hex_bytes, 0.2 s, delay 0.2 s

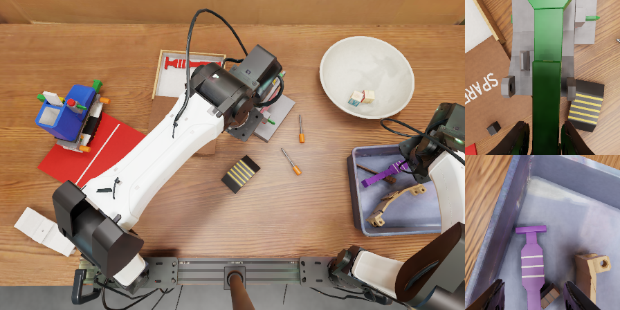R 469 702 209, 43 88 18, 34 3 -94, 42. L 15 603 271, 7 96 29, 81 11 -57, 20. Camera 816, 1 95 30, 100 -1 0

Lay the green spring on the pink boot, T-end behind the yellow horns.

80080080080080080090B80080080080D7FE805FFF
